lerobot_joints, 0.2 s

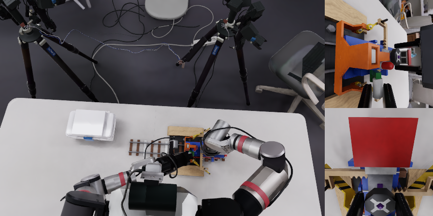R joints -74 -65 89 -97 108 -53 -122, 328 -245 116, 0 0 -100, -100 1 0, 42. L joints -33 16 -60 -87 3 22 2, 274 -148 118, 40 -74 -53, -2 -59 81, 13. Camera 46 -34 1358, 37 2 -93, 5 -100 -1
{"right_j1.pos": -73.6, "right_j2.pos": -65.2, "right_j3.pos": 89.3, "right_j4.pos": -96.7, "right_j5.pos": 107.5, "right_j6.pos": -53.0, "right_j7.pos": -122.2, "right_grip.pos": 48, "left_j1.pos": -33.3, "left_j2.pos": 15.8, "left_j3.pos": -59.8, "left_j4.pos": -87.4, "left_j5.pos": 3.4, "left_j6.pos": 22.2, "left_j7.pos": 2.4, "left_grip.pos": 16}

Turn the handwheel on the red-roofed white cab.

{"right_j1.pos": -73.5, "right_j2.pos": -65.1, "right_j3.pos": 89.3, "right_j4.pos": -96.5, "right_j5.pos": 107.5, "right_j6.pos": -53.1, "right_j7.pos": -122.3, "right_grip.pos": 36, "left_j1.pos": -33.0, "left_j2.pos": 16.1, "left_j3.pos": -59.8, "left_j4.pos": -85.0, "left_j5.pos": 3.2, "left_j6.pos": 20.2, "left_j7.pos": 2.5, "left_grip.pos": 8}
